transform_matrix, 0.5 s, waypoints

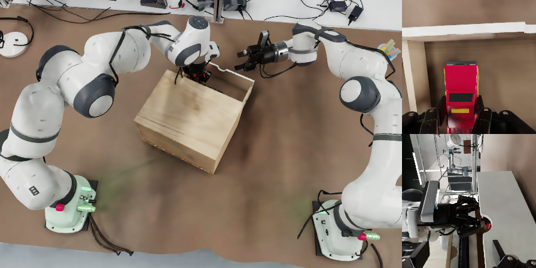R 607 -93 145, -35 94 0, -1 0 -100, 87. L 540 79 79, -1 3 -100, -38 -93 -3, 44. Camera -174 1 1164, 39 3 -92, 9 -100 1
right matrix: 0.936 -0.007 -0.353 0.607 0.353 -0.001 0.936 -0.093 -0.007 -1.000 0.002 0.145; gripper: 0.087
left matrix: 0.926 -0.378 -0.008 0.540 -0.378 -0.925 0.033 0.079 -0.020 -0.027 -0.999 0.079; gripper: 0.044

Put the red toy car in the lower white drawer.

right matrix: 0.935 -0.007 -0.354 0.607 0.354 -0.001 0.935 -0.093 -0.007 -1.000 0.002 0.146
left matrix: 0.931 -0.364 -0.002 0.552 -0.364 -0.931 0.004 0.064 -0.003 -0.003 -1.000 0.054; gripper: 0.004
